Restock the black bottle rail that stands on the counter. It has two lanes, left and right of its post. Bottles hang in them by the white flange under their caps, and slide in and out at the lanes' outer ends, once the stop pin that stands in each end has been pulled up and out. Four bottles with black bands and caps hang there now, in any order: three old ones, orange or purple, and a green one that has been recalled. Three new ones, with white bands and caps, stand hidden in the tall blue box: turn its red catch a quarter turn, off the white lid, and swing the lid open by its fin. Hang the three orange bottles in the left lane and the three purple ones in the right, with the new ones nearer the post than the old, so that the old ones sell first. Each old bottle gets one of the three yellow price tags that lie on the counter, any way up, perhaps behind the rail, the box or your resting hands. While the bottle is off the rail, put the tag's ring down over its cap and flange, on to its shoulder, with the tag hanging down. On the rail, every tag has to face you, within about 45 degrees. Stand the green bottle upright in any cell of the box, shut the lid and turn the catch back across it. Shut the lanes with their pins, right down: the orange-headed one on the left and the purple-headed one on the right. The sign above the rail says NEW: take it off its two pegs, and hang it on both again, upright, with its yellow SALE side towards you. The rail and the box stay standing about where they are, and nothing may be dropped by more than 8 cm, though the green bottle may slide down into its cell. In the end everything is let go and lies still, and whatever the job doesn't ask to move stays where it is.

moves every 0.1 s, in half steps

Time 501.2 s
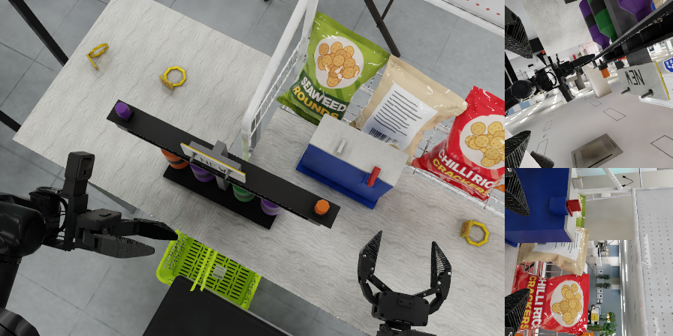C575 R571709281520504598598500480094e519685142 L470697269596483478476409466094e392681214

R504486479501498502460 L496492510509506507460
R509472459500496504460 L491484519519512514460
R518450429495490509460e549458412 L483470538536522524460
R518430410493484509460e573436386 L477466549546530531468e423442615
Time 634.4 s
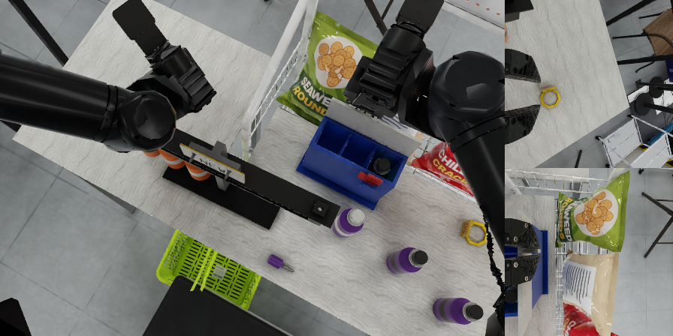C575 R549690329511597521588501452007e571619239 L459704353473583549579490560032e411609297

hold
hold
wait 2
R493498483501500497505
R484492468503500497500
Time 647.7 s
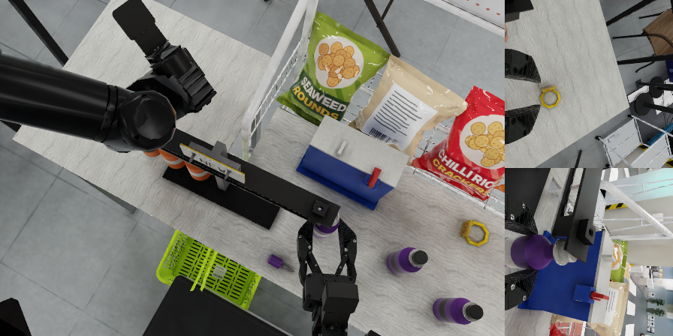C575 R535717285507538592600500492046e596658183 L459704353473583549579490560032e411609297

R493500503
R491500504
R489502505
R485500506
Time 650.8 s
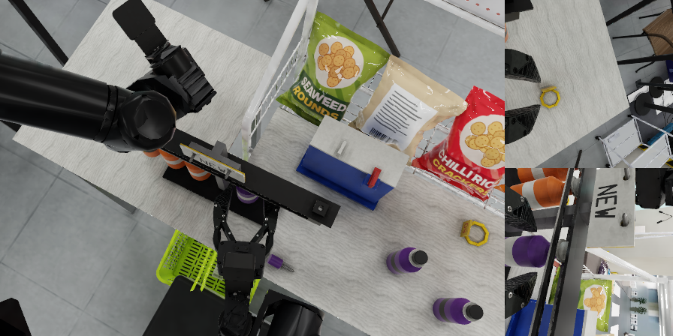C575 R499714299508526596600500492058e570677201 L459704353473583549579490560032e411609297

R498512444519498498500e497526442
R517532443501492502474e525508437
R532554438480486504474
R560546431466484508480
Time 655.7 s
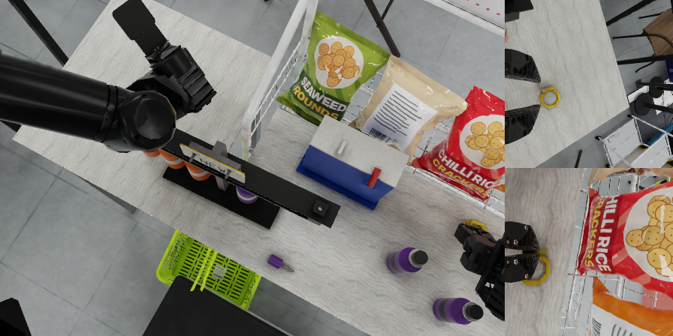C575 R608735282516587547595500468004e606638177 L459704353473583549579490560032e411609297

R499450492
R482414493503490501497
R468394485505484502497
R453386470505480502497
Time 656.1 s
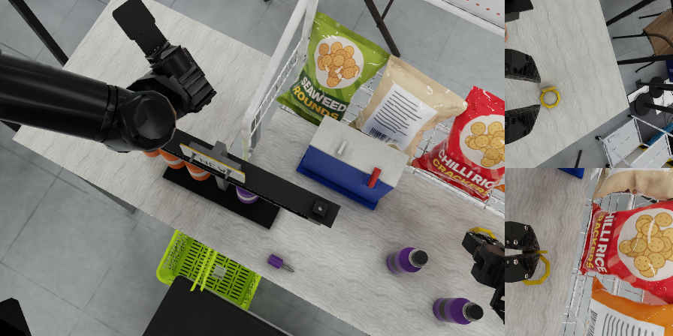C575 R604721276512587548597501474004e607631170 L459704353473583549579490560032e411609297

R439386463503476503497
R428390454503476501497
R427396451502476499497
R420414440499476498497
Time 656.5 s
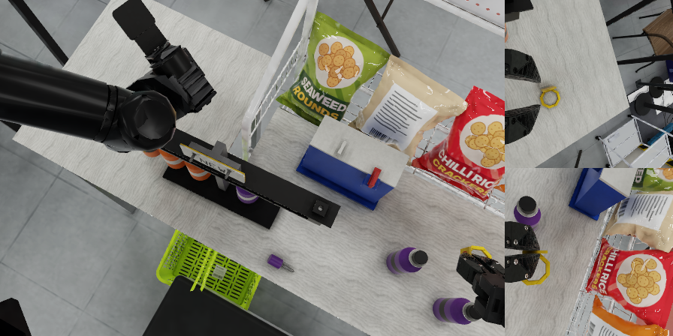C575 R590701264504588548599502490004e607622159 L459704353473583549579490560032e411609297

R416424436499476498497
R416462436499474498497
R424494439501474497497
R434546443499472498497
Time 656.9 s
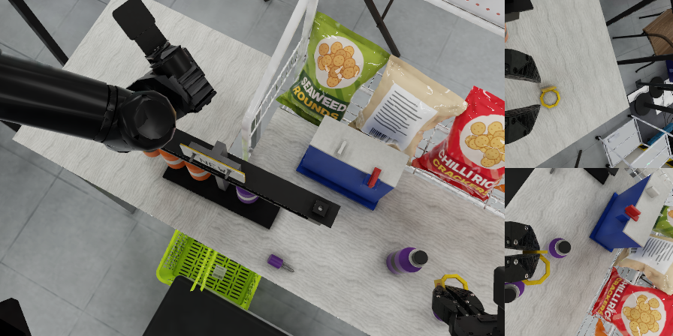C575 R575697251497588547600500507004e605618149 L459704353473583549579490560032e411609297

R444584450500472500497
R457610460503476501497
R467622468503478503497
R476614475502482504497
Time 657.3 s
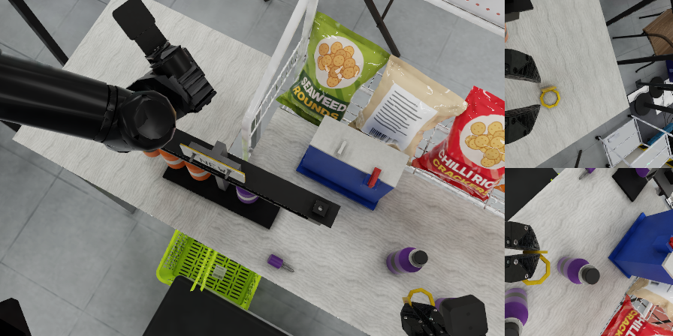C575 R569718245489587549597498524004e603620146 L459704353473583549579490560032e411609297

R485598485502486504497
R491570493502492504497
R493552494
R494538501
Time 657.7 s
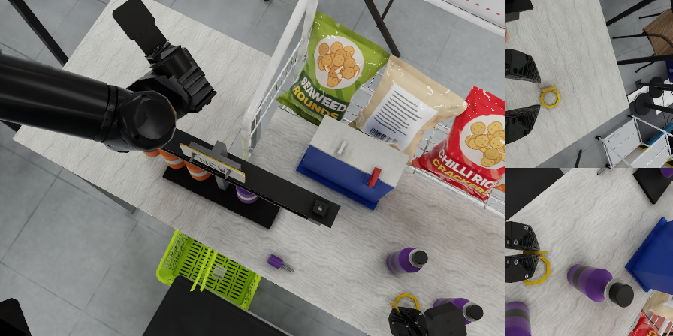C575 R568732243486586549596500528004e604625149 L459704353473583549579490560032e411609297

R494532502
R495518504
R497504503
R496496506
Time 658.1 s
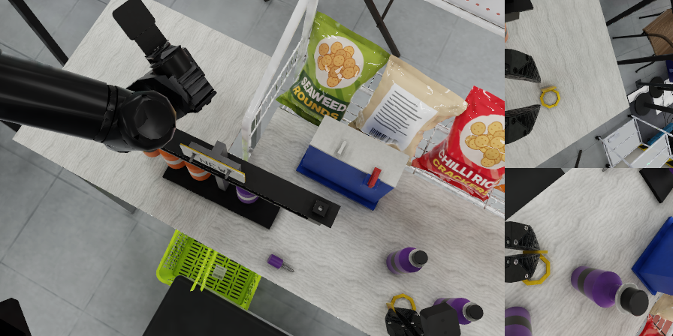C575 R568736243486586548596500529004e604627150 L459704353473583549579490560032e411609297

R496496506
R496496506
R498496505
R498496505
R497498503
R497498503
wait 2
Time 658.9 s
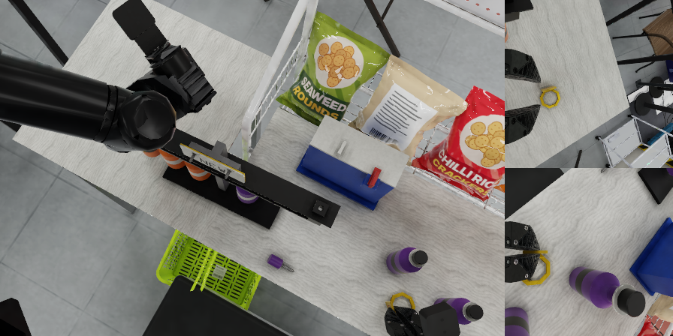C575 R567735243485586549596500529003e604627150 L459704353473583549579490560032e411609297

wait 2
R500500500500500500520
R500500500500500500520
R503476488500500500517
R508452477500500500507
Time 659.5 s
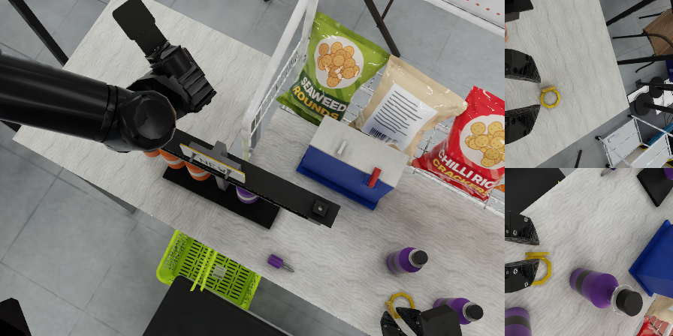C575 R567732242485586549596500529021e604625148 L459704353473583549579490560032e411609297

R511444476502502504500
R508446479504506509500
R505462485509518531538
R501476491515528550538
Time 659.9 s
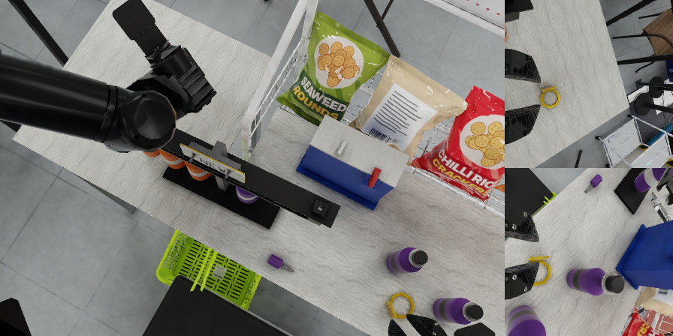C575 R567722240474579556596515522039e600617138 L459704353473583549579490560032e411609297

R506490484517536560530
R502492484521540565513
R502496484522542567500
R499500483523540569500
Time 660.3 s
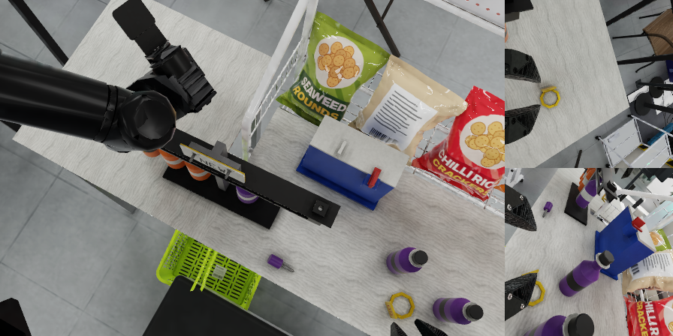C575 R566716240460549577581558505060e598618136 L459704353473583549579490560032e411609297

R495500487525540568500
R493502488526542565500
R489504489526540565500
R485506491526540565500
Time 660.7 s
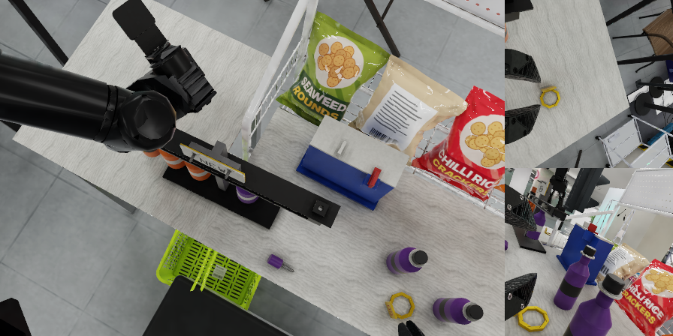C575 R566713240472511595544590503060e601632144 L459704353473583549579490560032e411609297

R485506495527542564500
R481506495527540564500e475606533
R482508499527540564500e460604519
R488506503529544564500
